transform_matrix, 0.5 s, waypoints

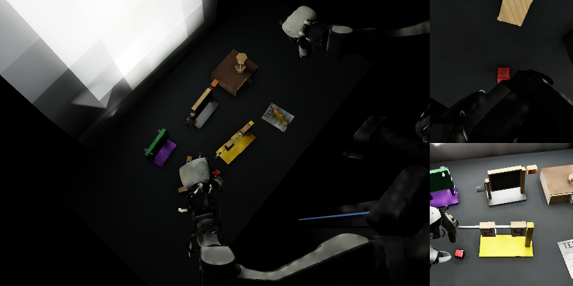R 411 -307 187, 9 24 -97, 90 -43 -2, 37, tips -48 -103 66, -48 -40 72, -30 -74 2, -42 -74 -12, -52 -71 -29. L 361 188 55, -20 -53 -82, 95 -31 -4, 29, tips 11 -97 78, 11 -42 79, 18 -73 14, 36 -72 6, 55 -70 -2. Camera 239 317 1011, 19 -21 -96, -76 -65 0
right matrix: 0.417 0.904 0.089 0.411 0.872 -0.426 0.240 -0.307 0.255 -0.023 -0.967 0.187; gripper: 0.037; thumb: -0.048 -0.103 0.066; index: -0.048 -0.040 0.072; middle: -0.030 -0.074 0.002; ring: -0.042 -0.074 -0.012; little: -0.052 -0.071 -0.029
left matrix: 0.231 0.952 -0.203 0.361 0.789 -0.305 -0.533 0.188 -0.569 -0.037 -0.822 0.055; gripper: 0.029; thumb: 0.011 -0.097 0.078; index: 0.011 -0.042 0.079; middle: 0.018 -0.073 0.014; ring: 0.036 -0.072 0.006; little: 0.055 -0.070 -0.002

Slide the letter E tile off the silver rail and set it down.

right matrix: 0.242 0.969 0.049 0.394 0.880 -0.241 0.409 -0.107 0.408 -0.055 -0.911 0.164; gripper: 0.034; thumb: -0.048 -0.103 0.067; index: -0.048 -0.039 0.072
left matrix: -0.107 0.975 -0.193 0.438 0.902 0.014 -0.431 0.300 -0.418 -0.220 -0.881 0.131; gripper: 0.036; thumb: 0.011 -0.096 0.078
